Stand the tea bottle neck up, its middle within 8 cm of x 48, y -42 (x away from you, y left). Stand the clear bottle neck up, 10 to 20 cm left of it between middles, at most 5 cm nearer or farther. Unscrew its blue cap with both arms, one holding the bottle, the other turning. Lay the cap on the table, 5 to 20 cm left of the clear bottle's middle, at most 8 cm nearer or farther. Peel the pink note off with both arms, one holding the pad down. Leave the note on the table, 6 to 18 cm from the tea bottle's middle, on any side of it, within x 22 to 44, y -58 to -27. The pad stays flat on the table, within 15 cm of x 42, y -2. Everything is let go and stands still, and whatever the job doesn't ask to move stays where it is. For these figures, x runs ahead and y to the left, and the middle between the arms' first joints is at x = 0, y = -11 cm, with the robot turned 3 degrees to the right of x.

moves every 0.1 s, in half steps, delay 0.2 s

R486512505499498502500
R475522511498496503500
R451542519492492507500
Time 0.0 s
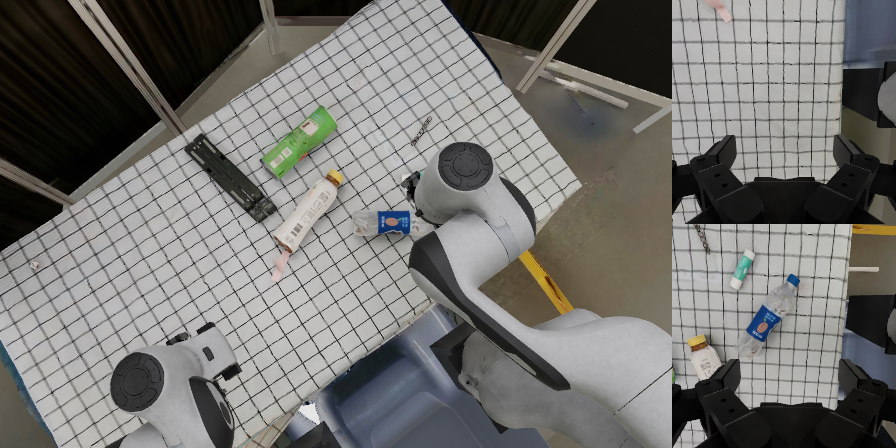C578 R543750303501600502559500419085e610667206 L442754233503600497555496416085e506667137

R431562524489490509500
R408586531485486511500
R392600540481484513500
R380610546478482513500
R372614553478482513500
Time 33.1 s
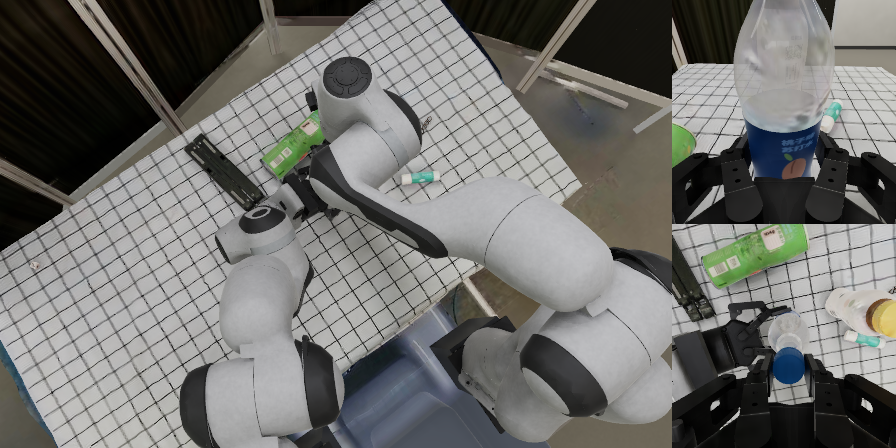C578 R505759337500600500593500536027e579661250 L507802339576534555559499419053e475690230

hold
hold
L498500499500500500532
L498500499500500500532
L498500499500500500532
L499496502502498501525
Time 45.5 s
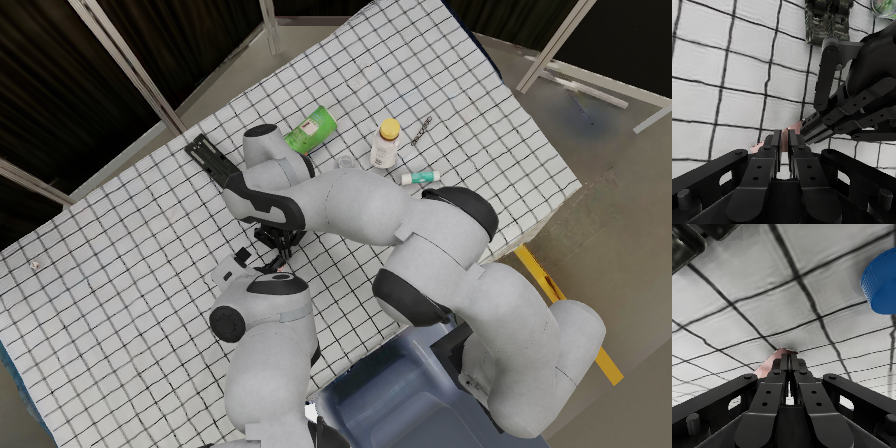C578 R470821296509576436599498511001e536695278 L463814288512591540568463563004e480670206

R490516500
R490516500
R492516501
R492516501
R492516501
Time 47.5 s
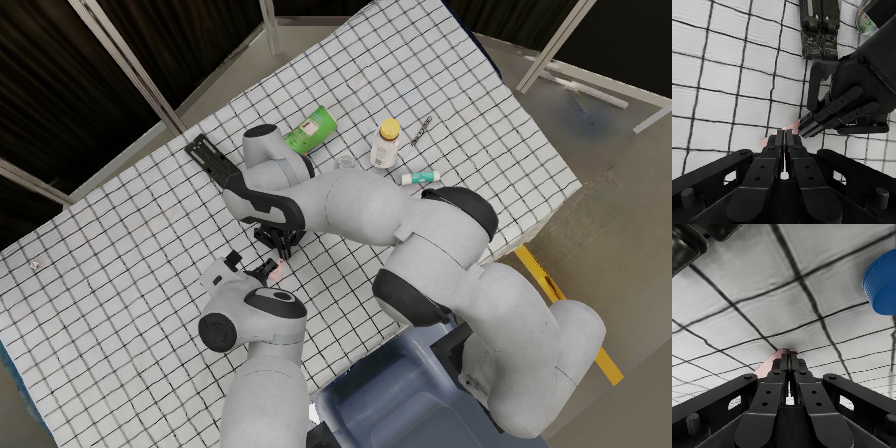C578 R470821296509577436599498511001e536695278 L460802285509591541570465562002e482664194

R492516501 L507494488
R492516501 L506492492
R492516501 L505494496
R492516501 L506496499
R492516501 L504500501
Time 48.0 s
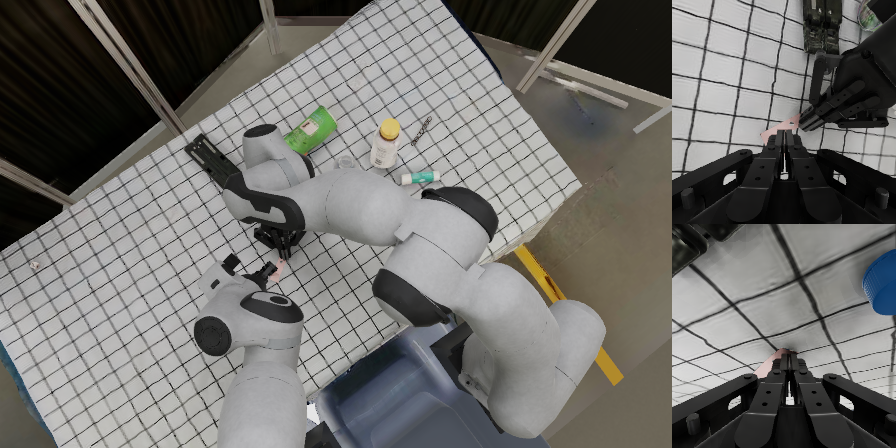C578 R470821296509577436599498511001e536695278 L460802283512591540568463563002e482663192

R492516501
R492516501 L499504502
R492516501 L496504502
R492516501 L496504502
R492516501 L498504503
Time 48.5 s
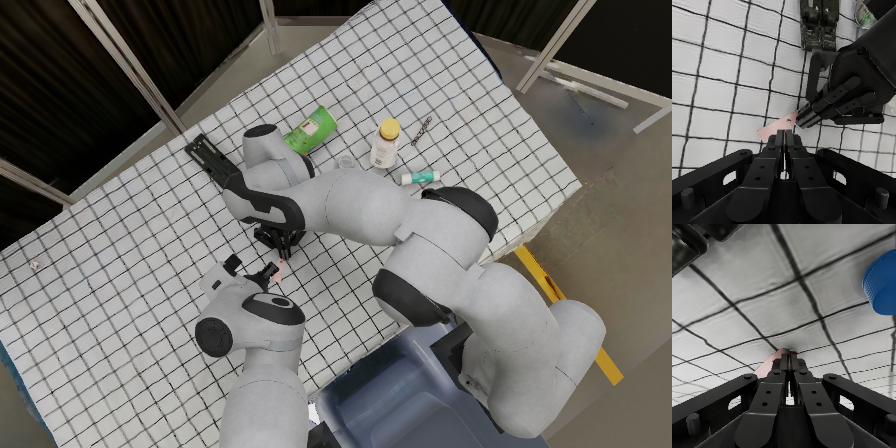C578 R470821296509577436599498511001e536695278 L461801283513591540568462563002e482663191

R492516501 L498504503
R492516501 L498504503
R492516501 L498504503
R492516501 L498504503
R492516501 L498504503
R492516501 L498502503
R492516501 L498502503
R492516501 L498500503
R492516501 L499500504
R492516501 L498500503
R492516501
R492516501
R492516501
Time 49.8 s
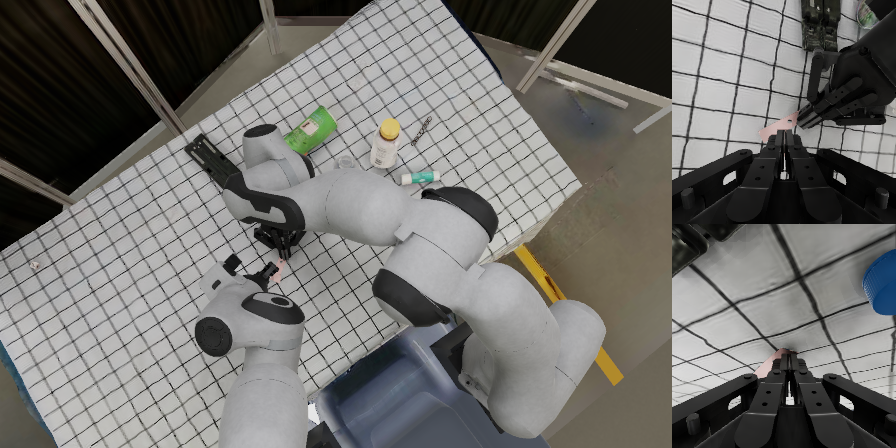C578 R470821296509577436599498511001e536695277 L461801283513591540568462563002e482663192

R492516501
R490496503502502504499
R490478507504502505499
R492442514509502504499 L516498509
R497408520514502505499 L531498518
R519368531518500503499 L562498533
R542342541522500501499 L589498545
R578334549523500499499 L618498562
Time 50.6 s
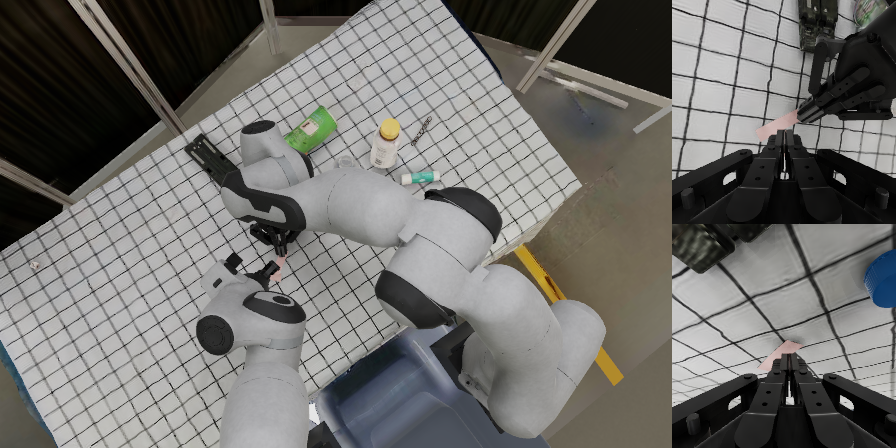C578 R467814299506580440599501511001e540691275 L463801285513591541569463562002e483663193

R607336551521500498499 L636500572
R624344551518500499540 L645500579
R631352548518502499540 L647502583
R630356546518500499540 L646506585
R628358542518498499540 L644510588500494500499
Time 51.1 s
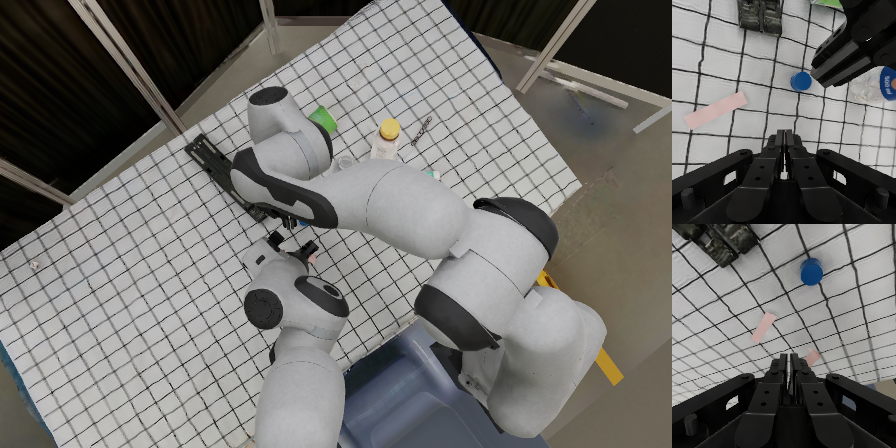C578 R477789310504587451599501511009e551677268 L484800296513591540570463561002e487665198

R623358538518498499540 L639514587500492500499
R620360539517498500540 L637516590500492500499
R614370534517496500540 L633518590500494500499
R608380532514496501536 L629518587500494500499
R594400524512496501527 L614518578498494499499
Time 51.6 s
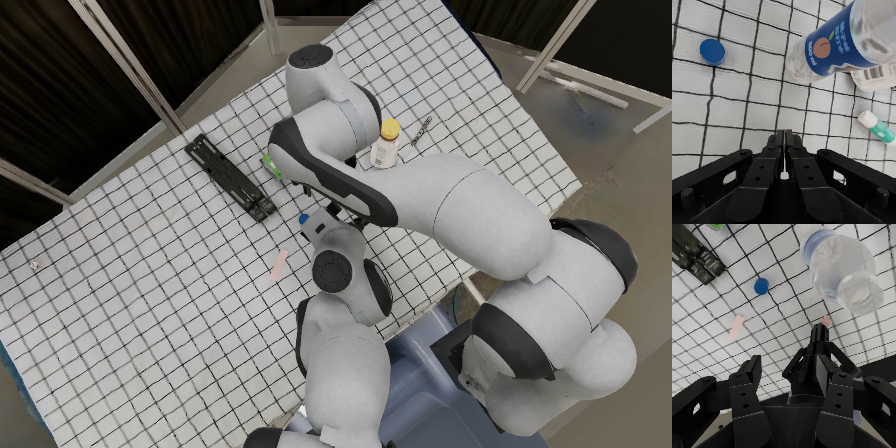C578 R497761323503594465600500509058e568665259 L514801312512590541570463561002e499671207

R583416519510496500518 L601518572497494498499
R569438511507494498509 L577528557497494498499
R560452507504494498500 L556540546496494499499
R543470499 L533548529496496499499
R534482495 L517550517496496499499
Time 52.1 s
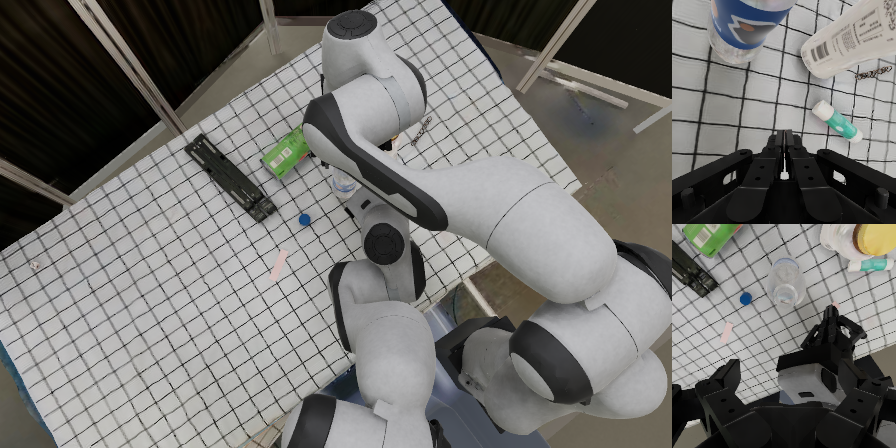C578 R509746329501596473600501509085e577662252 L533804323512590542569462561002e511679213

R528490493 L509534511
R524492491 L508516506498496496499
R524492491 L510502507499494494499
R524492491 L509496504499494494499
R521492491 L509494504499494494499
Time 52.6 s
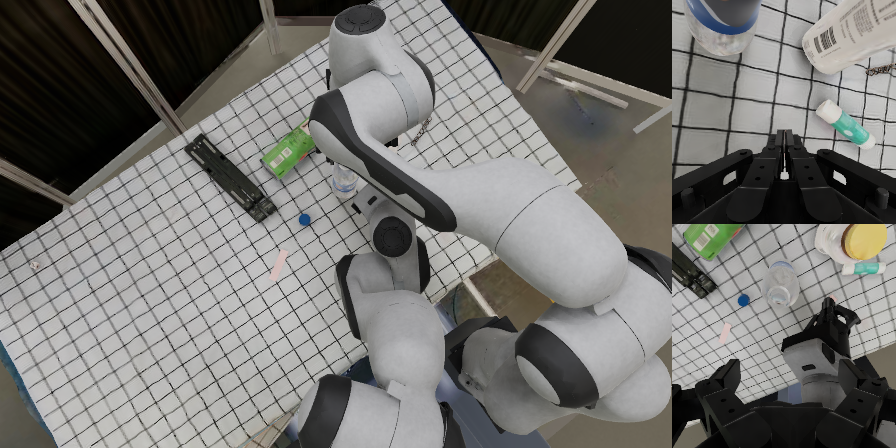C578 R510745330501596473600501509085e578661251 L534811325510591540570465562002e515684217

R515492493 L509496501499496494499
R509496494 L509496501
R504498498 L506498499
R501502498
hold
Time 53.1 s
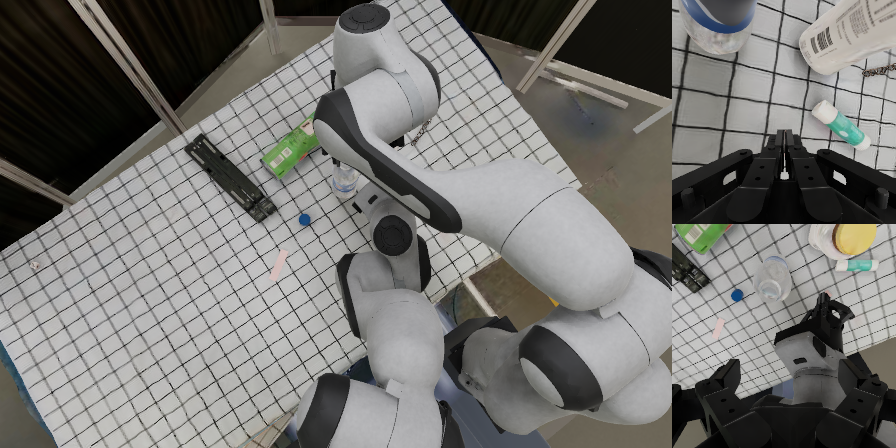C578 R513744329503596472599500511085e579661251 L535811326512591540569463563002e514684218

hold
hold
hold
R498500503
R498500503
R498500503
R498500503
R498500503
R498500503
R498500503
R498500503
R498500503
R498500503
R498500503
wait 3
L498500499500500500540
L498500499500500500540
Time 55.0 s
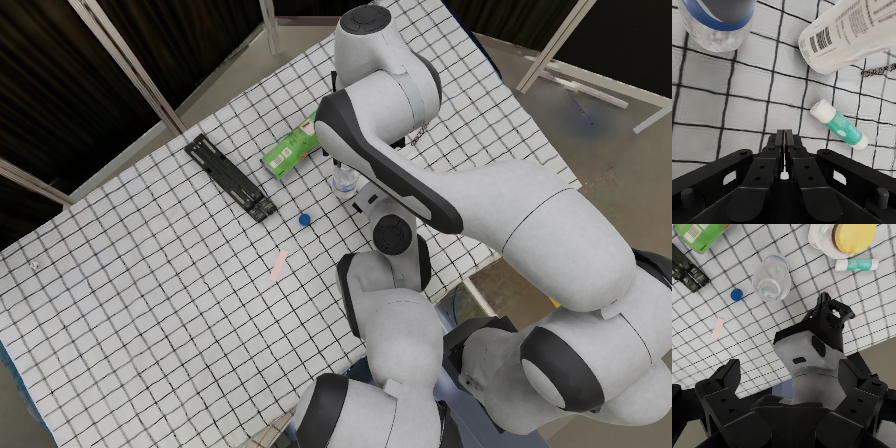C578 R513744328503596472599500511085e580661250 L535810326512591540568463563002e514684218

L498500499502500501540
L498500499502500501531
L497480490502500501523
L494462481502500501514
L486432465502500501540
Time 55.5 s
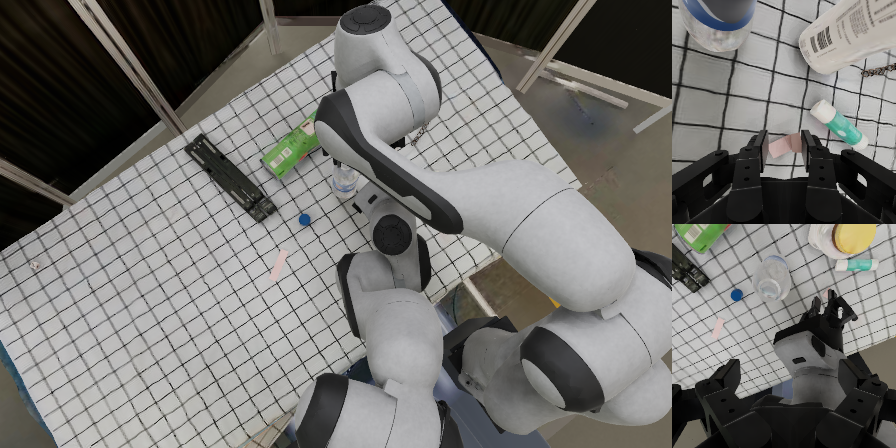C578 R513744329503596472599500511085e580661250 L535810326512591540568463563035e514683217

L475406449499500502540
L461390434499500502538
L451382422497500500529
L449394421497498500521
L452408423497496500512
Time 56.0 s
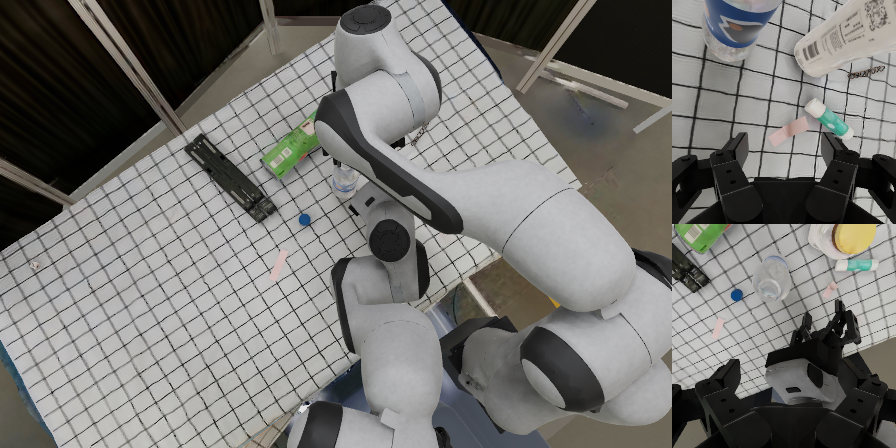C578 R513744329503596472599500511085e580661250 L531795320512590541569462562073e510675207

L464432434
L474450444
L487472461
L495486476
L499496487
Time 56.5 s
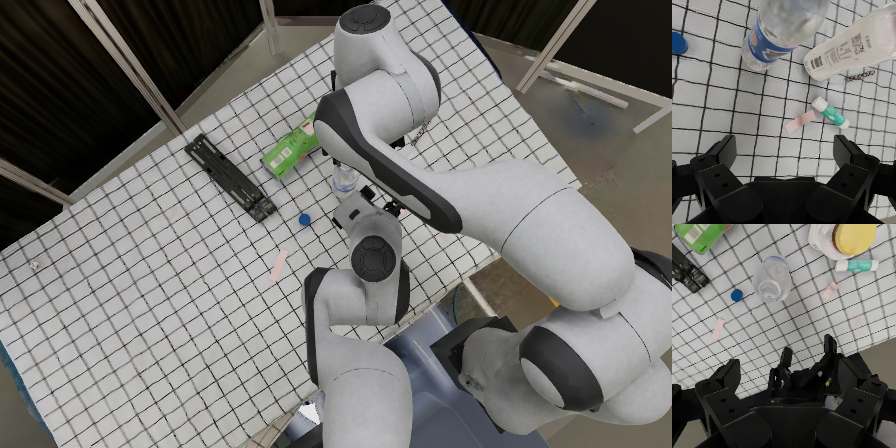C578 R513744329503596472599500511085e579661251 L524782311512591541569463562085e501665194

L501500496
hold
hold
hold
hold
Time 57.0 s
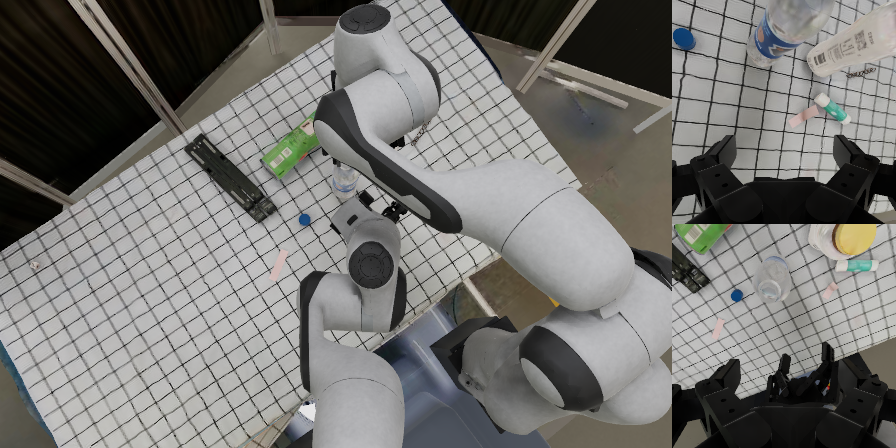C578 R513744329503596472599500511085e579661251 L524781309512591540569463562085e498664192

hold
hold
hold
hold
hold
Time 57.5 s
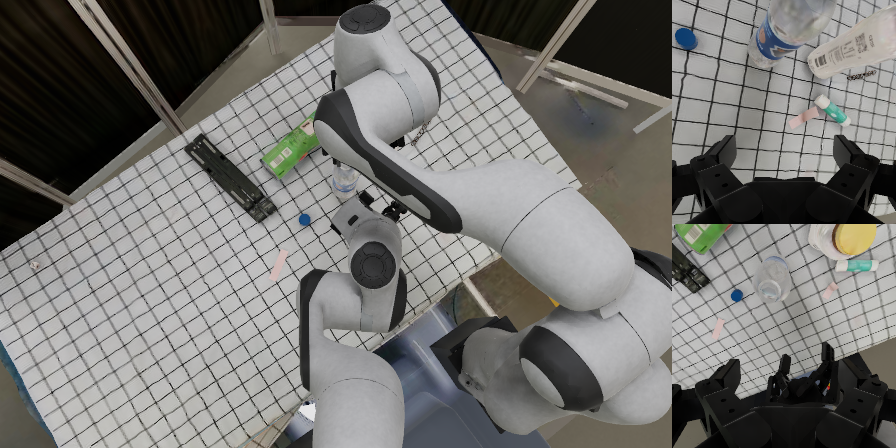C578 R513744329503596472599500511085e579661251 L524781309511591541568463563085e498664192

hold
hold
hold
hold
hold
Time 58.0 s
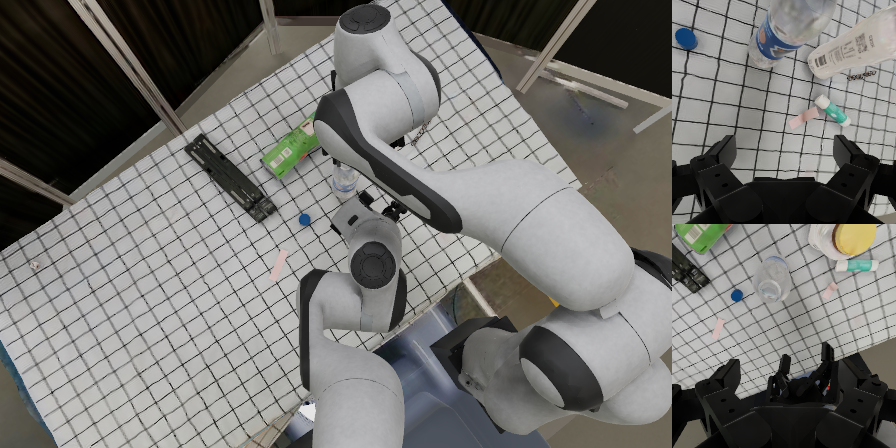C578 R513744329503596472599500511085e579661251 L524781309511591541568463563085e498664192

hold
hold
hold
hold
hold
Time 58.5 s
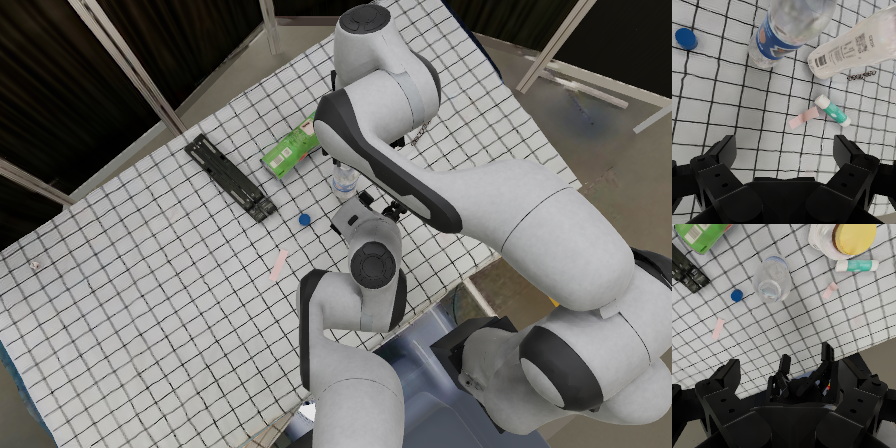C578 R513744329503596472599500511085e579661251 L524781309511591541568463563085e498664192

done
